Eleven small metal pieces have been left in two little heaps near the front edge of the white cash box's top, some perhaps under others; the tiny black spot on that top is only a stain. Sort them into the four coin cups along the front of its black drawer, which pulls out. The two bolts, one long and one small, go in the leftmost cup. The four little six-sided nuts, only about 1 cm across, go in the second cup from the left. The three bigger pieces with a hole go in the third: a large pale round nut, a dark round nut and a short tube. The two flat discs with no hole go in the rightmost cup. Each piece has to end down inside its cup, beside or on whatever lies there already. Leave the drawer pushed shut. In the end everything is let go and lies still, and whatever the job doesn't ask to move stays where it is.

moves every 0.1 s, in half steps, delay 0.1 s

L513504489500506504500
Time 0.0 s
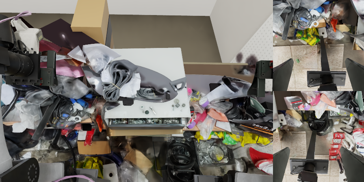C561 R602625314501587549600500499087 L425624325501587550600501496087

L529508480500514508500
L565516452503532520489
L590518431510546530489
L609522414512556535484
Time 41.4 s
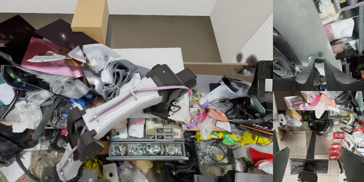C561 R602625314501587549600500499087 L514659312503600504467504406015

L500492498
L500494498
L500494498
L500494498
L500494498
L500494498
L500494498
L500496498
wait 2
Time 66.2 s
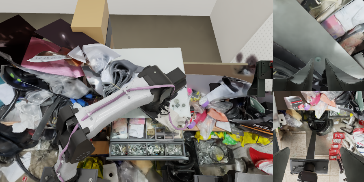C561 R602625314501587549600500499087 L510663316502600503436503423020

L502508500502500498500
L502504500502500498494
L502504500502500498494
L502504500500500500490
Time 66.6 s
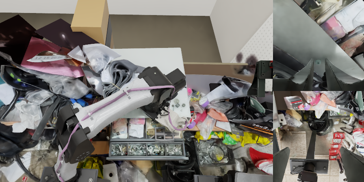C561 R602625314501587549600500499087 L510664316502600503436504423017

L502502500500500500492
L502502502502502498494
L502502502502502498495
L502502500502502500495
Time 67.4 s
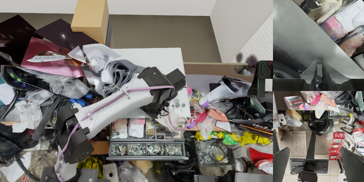C561 R602625314501587549600500499087 L510664316503600503437504423008

L506464504
L502460500
L502460500
L502472500
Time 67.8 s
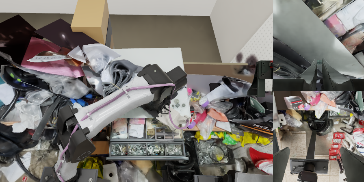C561 R602625314501587549600500499087 L511661317503600503437504423008

L504478500
L502484500
L502486500
L502486500
L502486500
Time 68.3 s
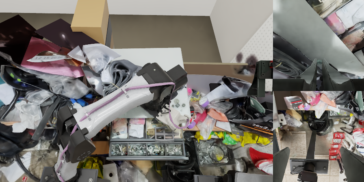C561 R602625314501587549600500499087 L511660317504600503437505423008

L502488500
L502492500
L500496500
hold
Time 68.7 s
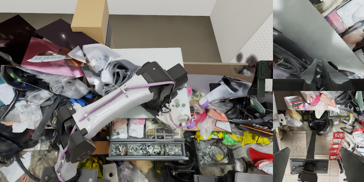C561 R602625314501587549600500499087 L511658317504600504437506423008

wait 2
L497498486500494500500
L494498470500488500500
L486500429498470500500
L474500389498456500500
L469500366500442494500
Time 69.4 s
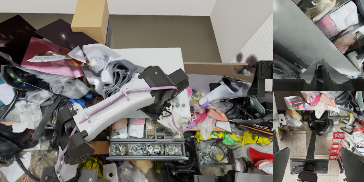C561 R602625314501587549600500499087 L510660311501600502441502419008

L462506360502434492500
L459536368502430494500
L459564376500428496500
L466592420500444500500
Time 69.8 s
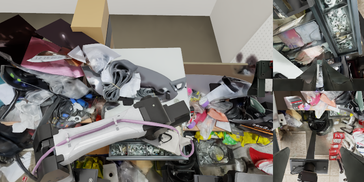C561 R602625314501587549600500499087 L506664289505600503464504407008

L474606457502462502500
L481594487502478502500
L482576493502488504500
L486556497502492504500
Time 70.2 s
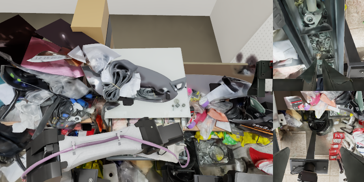C561 R602625314501587549600500499087 L505680281506600503481504402008

L486548499502494506500
L484536499502496506500
L484524499502498506500
L484516499502498504514
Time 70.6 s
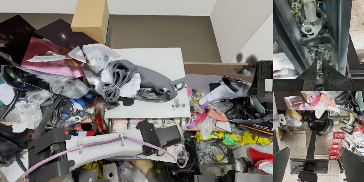C561 R602625314501587549600500499087 L505685281506600503482504402008

L488514499502498504506
L486514499
L486512499
L490508501
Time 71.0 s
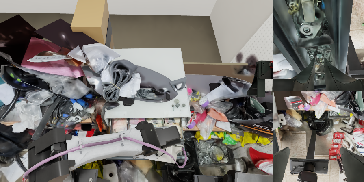C561 R602625314501587549600500499087 L504687281505600503483504402014

L494504500
hold
L500482500
L504462500502500498500
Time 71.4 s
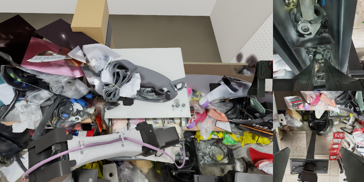C561 R602625314501587549600500499087 L503688281504600504483504401014

L502412498
L506364498503500490500
R486506497500492500500 L480340501505492482500
R472512496500482498500 L454336503507484478500
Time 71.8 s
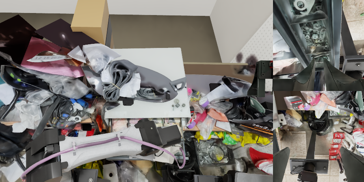C561 R602625314501587549600500499087 L499676280498600503484502401014

R435528488500458498488 L408364509508462471500
R403538481502436496488 L385392518512442465500
R374548475504418496483 L361414526512430467500
R364552471504408496489 L347430524509430473500
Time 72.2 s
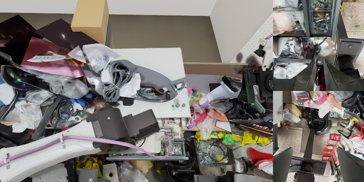C561 R592630313492588547598498521074 L483654281511599509505508400014

R360556468502404496483 L356444532508422471500
R360558468500402496489 L366450535510418467500
R362558468500404496484 L374454537508414466500
R364558467502404496489 L382456539508416464500
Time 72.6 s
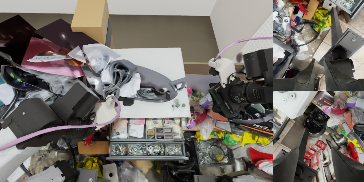C561 R569639309472588538575495566053 L456644288518595525555511417014

R382552470500416498487 L404458537508432464500
R400552473498426496493 L424454538514446463500
R431540480498446498494 L456460528514470471500
R449530485498460500500 L479466521515486477500
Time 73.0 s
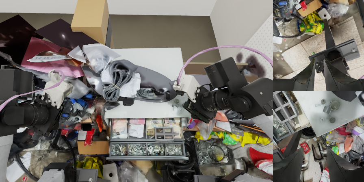C561 R551647306460589524540493591039 L436639294516591538589503455014

R471518490498476500500 L499476514511500483500
R482514493496486500500 L506480508509506489500
R490512495496492500500 L512480503508508494500
R490510495496494502500 L510480503508506494500
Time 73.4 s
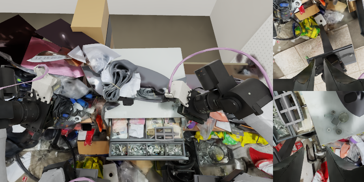C561 R547648305459589520530492595037 L433638296519589541592498461014

R492508492496494502500 L508482504508506496500
R492508492496494502500 L508482504508506496500
R492508494496494502500 L506486502506504496500
R494506496 L504492500
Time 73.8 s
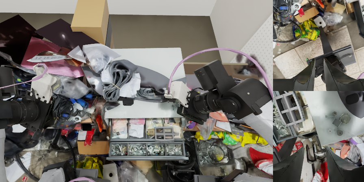C561 R547649305458589519528493596037 L434636296522588542591497459014

R496504498 L502496500
hold
hold
hold
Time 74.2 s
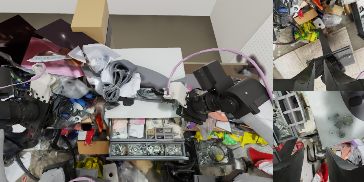C561 R546649304457589517526494596037 L434636296523587543591497458014

hold
R502500508502492494500
R503500514501484488500
R504498534501460474493
R503486554504438466493
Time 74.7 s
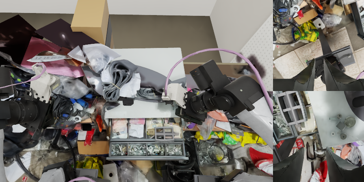C561 R546652304461591511521497598036 L434636296523587543591497458014

R502484566510424463492
R504490566514416461495
R507496558514430469500
R509502554515446477500
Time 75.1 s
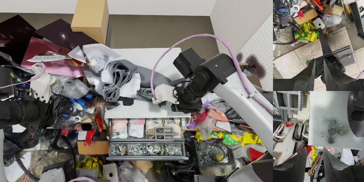C561 R546652312478597496485501599027 L434636296523587543591497458014

R512510541513468485500
R512514529512482491500
R511506517508492496500
R512504507504496496500
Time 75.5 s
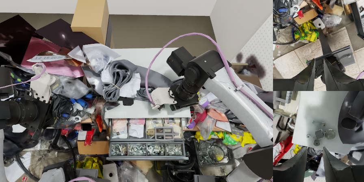C561 R546655317484599497468498595027 L434636296523587543591497458014

R512498505
R512496505
R512496505
R510496505
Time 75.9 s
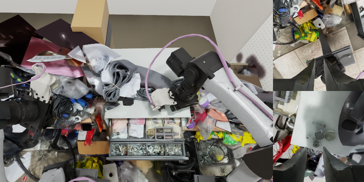C561 R546656318485599497466498594027 L434636296523587543591497458014

R508496504
R506494502
R504496502
R502496500
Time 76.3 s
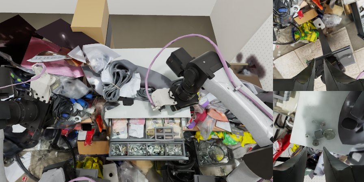C561 R547656318486599497466498594027 L434636296523587543591497458014

R502496500
R502496500
R500496500
R500496500
R502496500
R502496500
R500496500
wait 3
R506506498498500498500
R510514495
R510520495
R506526498
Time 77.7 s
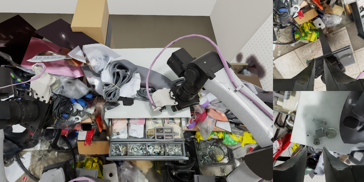C561 R548656318487599497466498594027 L434636296523587543591497458014

R502526502
R502526502
R502524502
R502524502
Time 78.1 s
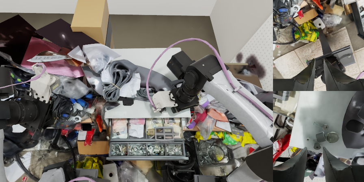C561 R548660318487599497466498594027 L434636296523587543591497458014

R502518500
R502512500
R502506500
R500506500
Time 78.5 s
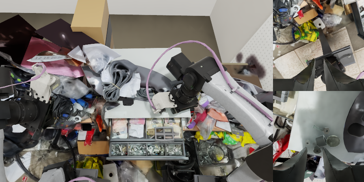C561 R548661318487599497465499594027 L434636296523587543591497458014

R500506500
R500506500
R502504500
hold
hold
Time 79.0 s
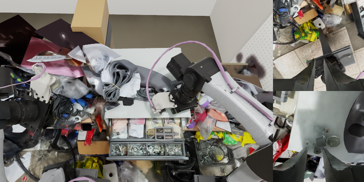C561 R548662318487599497465498594027 L434636296523587543591497458014

hold
R502502502
R504504506
R504504504500502500494
R502502504500502500494
R502504500500500500489
R502504500500500500489
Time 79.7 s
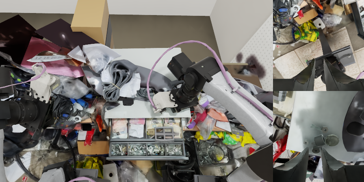C561 R549662318486599498466498594020 L434636296523587543591497458014

R500504500500500498490
R500504500498500498493
R500504500498500498494
R500504500498500500495
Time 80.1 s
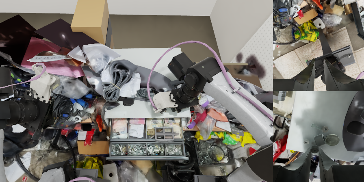C561 R549662318486599498466497594012 L434636296523587543591497458014

R500502500498500500495
R494494504500500500504
R491486511504500502500
R490472509
R490458507
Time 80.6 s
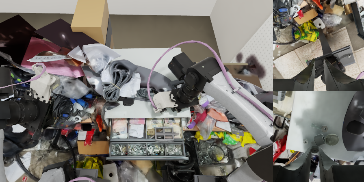C561 R549661319486599499466497594012 L434636296523587543591497458014

R492456502502500502500
R494462500500500500500
R492476500
R490486505
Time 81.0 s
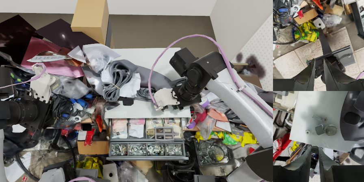C561 R549656318487599498466497594012 L434636296523587543591497458014

R490492505
R492492504
R492492504
R492492504
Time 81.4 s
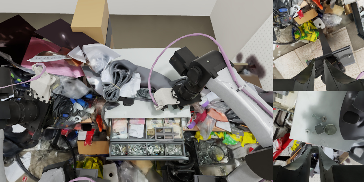C561 R549655319487599498466497594012 L434636296523587543591497458014

R494494502
R498496500
hold
hold
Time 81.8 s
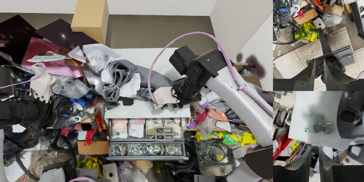C561 R549654319486599499466496594012 L434636296523587543591497458014

hold
hold
hold
R487500485502504500500
R476500469504510502500
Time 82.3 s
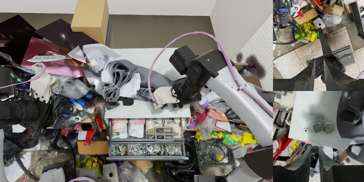C561 R549654319486599499467496594012 L434636296523587543591497458014

R450500429508524502500
R432500396514538503500
R417508372516552505500
R415520370518562505500
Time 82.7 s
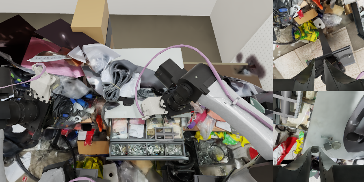C561 R537655308485599505473491596012 L434636296523587543591497458014

R415540380516572503500
R418554388518576503500
R442586421516566503500
R465622448512554499500
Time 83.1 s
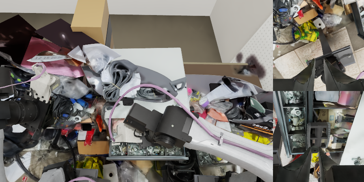C561 R518660286482597519497480598012 L434636296523587543591497458014

R501624480506538494500
R518608499504526492500
R522576503504514494500
R520560503502508494500
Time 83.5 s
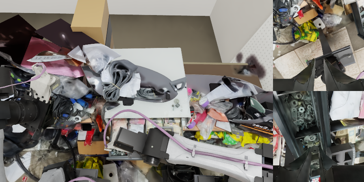C561 R514678282486596525514477596012 L434636296523587543591497458014

R518538503502504496500
R516526503
R514516503502502496514
R514514503502502496512
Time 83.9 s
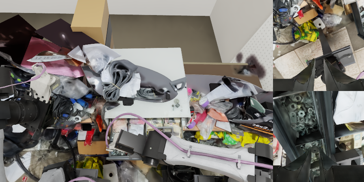C561 R515682282487596525516477596014 L434636296523587543591497458014

R512514503502502496508
R512514503
R510512501
R508508502
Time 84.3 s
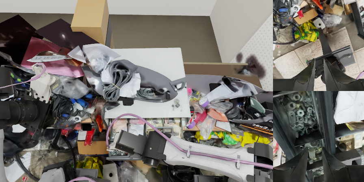C561 R516683282488596526516476596024 L434636296523587543591497458014

R498484500500500502500
R490462501500500504500
R486410503500506506500
R474360507501514512500
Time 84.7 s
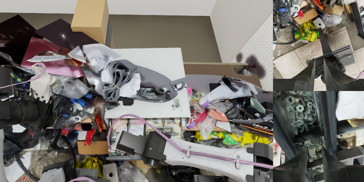C561 R518682281492597525516477596024 L434636296523587543591497458014

R498350544497530518500
R532364576495542518500
R570402610491552517500
R577422624491554523500
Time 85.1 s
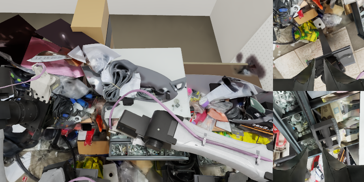C561 R522662290495597524532479592024 L434636296523587543591497458014

R581436622489550523500
R578442616489546521500
R557466593491534519500
R540492574491524515500
